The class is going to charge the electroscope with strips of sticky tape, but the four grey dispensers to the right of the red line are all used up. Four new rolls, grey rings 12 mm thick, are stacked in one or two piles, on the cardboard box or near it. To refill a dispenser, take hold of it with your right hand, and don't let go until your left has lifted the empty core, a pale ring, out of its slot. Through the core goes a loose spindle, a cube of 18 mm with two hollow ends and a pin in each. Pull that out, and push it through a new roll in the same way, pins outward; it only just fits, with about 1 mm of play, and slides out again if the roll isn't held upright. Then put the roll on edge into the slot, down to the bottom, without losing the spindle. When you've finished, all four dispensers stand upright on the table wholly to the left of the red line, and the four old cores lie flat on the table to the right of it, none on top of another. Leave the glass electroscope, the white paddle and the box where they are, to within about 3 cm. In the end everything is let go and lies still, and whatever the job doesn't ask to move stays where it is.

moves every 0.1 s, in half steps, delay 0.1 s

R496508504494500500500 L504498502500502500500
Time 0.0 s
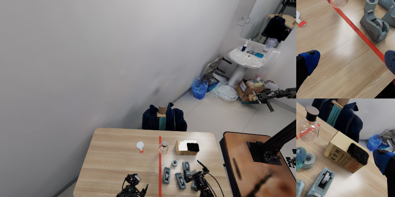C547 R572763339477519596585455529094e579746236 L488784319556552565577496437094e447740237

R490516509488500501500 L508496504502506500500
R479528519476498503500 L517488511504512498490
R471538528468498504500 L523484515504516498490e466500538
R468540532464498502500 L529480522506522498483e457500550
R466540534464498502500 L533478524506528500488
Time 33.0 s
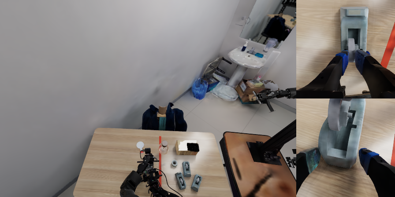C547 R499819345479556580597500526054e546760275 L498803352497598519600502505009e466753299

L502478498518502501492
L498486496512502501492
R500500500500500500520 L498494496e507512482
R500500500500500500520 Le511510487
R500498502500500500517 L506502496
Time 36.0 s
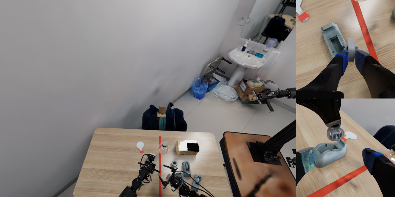C547 R520786338426509566561467572061e588749271 L505789346524582552592499460009e459759279

R496484498518486499481 L515464485504520500492
R494482498518484499487 L515466487504516500492
R496490498512490497493 L510476495504510500492
R494492500510492499492 L508480496502510502492
R490492501510492499492 L508482494500510502492
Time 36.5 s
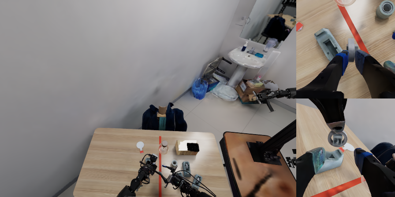C547 R519782337419501559553456573039e589749274 L508782343532581550586498448009e457758280

R494496502508494500495 L508484498502508500492
R490496505 L504488498
R486500507 L502492498
R486500505 L502494500502504502492e485490513
R488502505 Le481488513
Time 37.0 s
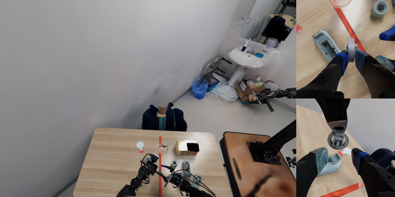C547 R518781338418498557551453572033e588749275 L510779342534581548583498444009e456757281

R488504507 L496498502
R488502507 L496498502
R490502505
R492504502
R494504500
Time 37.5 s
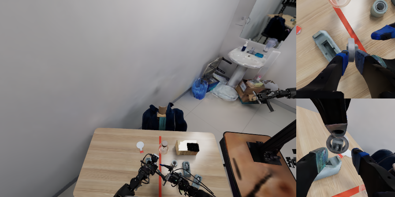C547 R515781340418498556551453572033e586750277 L509779342534581548582499443009e454756282

R496504498 Le490494507
R498504498 Le492494506
hold
hold
hold
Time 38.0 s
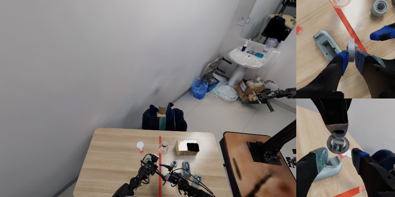C547 R515781340417498556550453572033e586750277 L509779342534581549582500443009e453755283

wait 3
R498502502492500502500
R494504504484502507500
R490504507481504511500
R488504507477504513500
R492502506482502509500
R494500506492502504500
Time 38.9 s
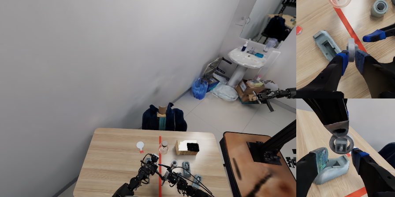C547 R513783341418502557553467578033e585751277 L509779342534581549582500443009e453755283

R492500508
R492498508
R494500508
R498498506500502500475
R500498504498500500475
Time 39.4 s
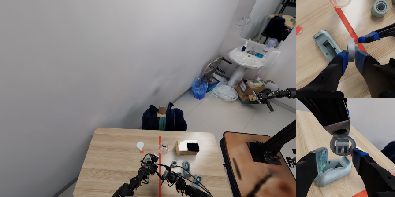C547 R511784342418502557554470578027e583752278 L509779342533581549583500444009e453755283

R500496502500500502486
R500496502500500502492
R500498502500500502492
R500498500500500500492
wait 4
R502498498
R508500496
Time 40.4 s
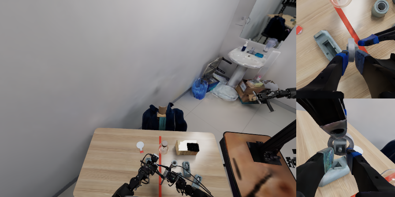C547 R511783342418502558554470578017e584752278 L509779342533581549583500444009e453755283

R517498489
R525498487502502500490
R547490489512506499490
R568484494522510499490
R554486501518508497490 Le488492509
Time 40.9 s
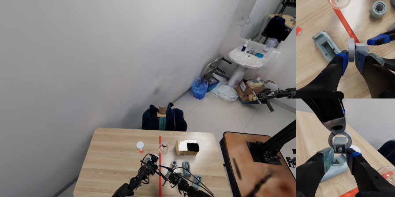C547 R517781340419499559556467576017e587750275 L510779342535580549582499443009e453755283

R554490501516508495490 L498504498496498498492e486490509
R564484502522510495490 L494508498492498494492
R566484502522512495490 L494508498492498494492
R572488504522514493490 L490514495485496491492
R574486502526512493490 L489520487477496485492
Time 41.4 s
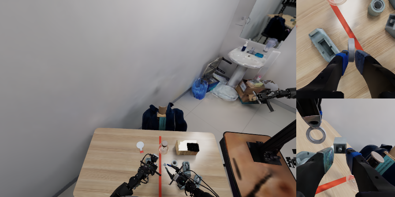C547 R531776341424490564561453564016e592746272 L510780340537582544582493444009e451754284

R570490502522512493490 L487522489477494487492
R558494503516510493490 L485526487475494485492
R548492501514508495490 L487530481469496482492
R532496502510506495490 L483536479467494482492e486492493
R516502501504504498490 L485536479467492482492e486492495
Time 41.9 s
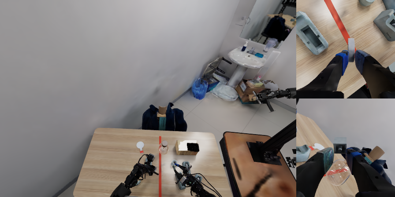C547 R543773341428482567563442552017e594744270 L508785336549583526580468450009e450754282

R506502500 L503544474469494484492
R506502500 L524550467473494485492
R506502502 L528538470481496489492
R506502502 L542536466483498489492
R504500502 L548540465483498489492
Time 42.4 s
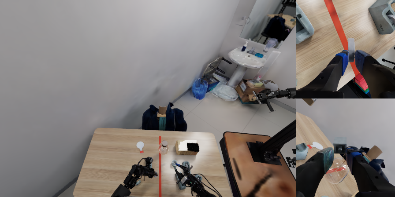C547 R545773341428482567563441551017e594744270 L510795331558581511577450461009e451755280

R502500500 L556546457479500487492
L538530470487500491492
L539530472487498491492
L546538467485498491492
L556546457479498489492
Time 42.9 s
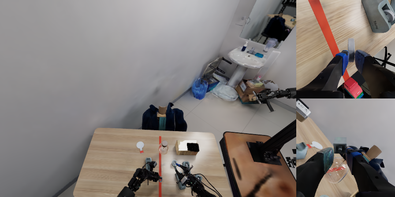C547 R545773341429482568563441550017e594744270 L520803324564577503573440468009e457758278

L538528470485498491492
L537532474488498493492
L541544472487498491492
L533544474490500495492
L515532487494500498492
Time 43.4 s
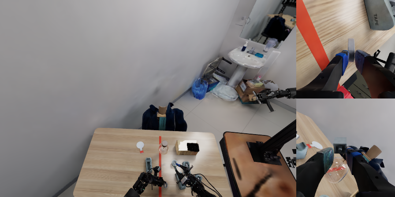C547 R545774341429482568563441550017e594744270 L529813317569572495569432476009e464761277

L506516498
L502510502
L502504504500498500519
L500502502500498500519
L500502500500498500515
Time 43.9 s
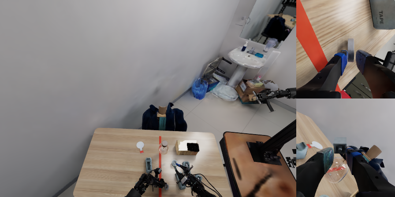C547 R545774341429482568563441550017e594744270 L530817316570571494569431477019e466761277

hold
hold
hold
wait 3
L494496500
L488494501
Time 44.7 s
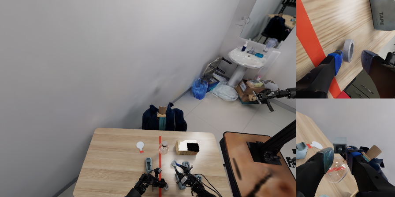C547 R545774341429482568563441550017e594744270 L531817316570571495569431477027e466761277

L474484501502502500500
L456482502502502502500
L446472507514504505500
L444468505523506509500
L444464503531510510500
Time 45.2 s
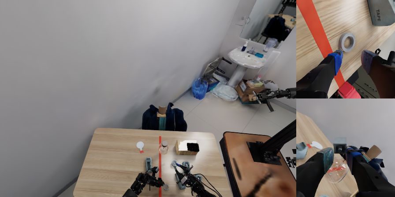C547 R545774341429482568563441550017e594744270 L524811317569572497569433471027e460759275

L442462501535512510500
L436466501537514510500
L428472500535514512500
L420486496533512514500
L416494495531512512500
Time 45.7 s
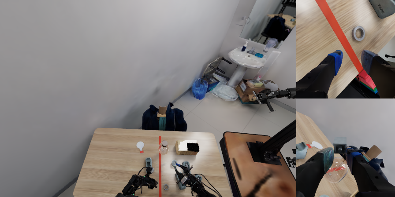C547 R545774341429482568563441550017e594744270 L510803318564576513569452446027e447753269

L433500490521510509500
L433502492521510511500e466464472
L428498494525512511500e466458470
L433500492521508509500
L433506488521508509500
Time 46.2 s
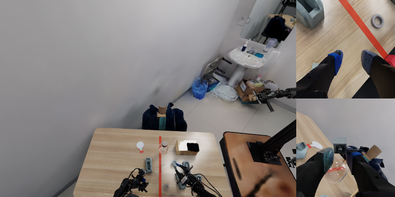C547 R545774341429482568563441550017e594744270 L494802319560576526567471431027e437744262

L429508488525510509500
L433510490517508511500
L443520485513508511500
L455524488514508507500
L459528486510504505500
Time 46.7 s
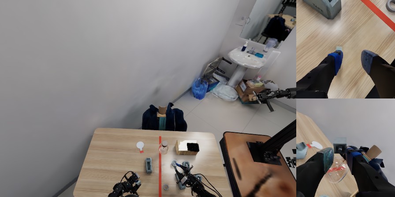C547 R545774341429482568563441550017e594744270 L480803318558573537562489423027e432736259

L467522490508502506500e492486504
L473516491506504504500e490488509
L480512493504504504500
L484510497504502504500
L488510497
